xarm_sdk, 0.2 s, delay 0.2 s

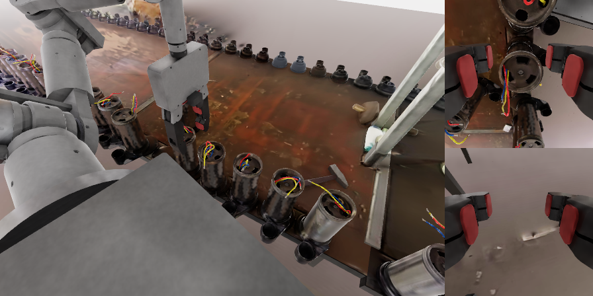R 486 -427 -223, 75 -4 -66, -3 -100 2, 106. L 400 488 204, 0 1 -100, -98 -19 0, 106. Base. Head 46 48. Camera 120 44 718, 46 48 -74, 72 -69 0
right.set_servo_cartesian([485.7, -426.9, -223.3, 178.3, -48.8, -0.6])
right.set_gripper_position(850)
left.set_servo_cartesian([399.7, 487.9, 203.8, -179.9, 0.5, -79.3])
left.set_gripper_position(850)
base.move(0.0, 0.0, 0.0)
head.move(45.9, 47.9)

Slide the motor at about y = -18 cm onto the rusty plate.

right.set_servo_cartesian([485.4, -427.1, -223.6, 178.4, -48.7, -0.6])
left.set_servo_cartesian([397.3, 492.6, 182.4, -179.9, 0.5, -79.3])
left.set_gripper_position(849)
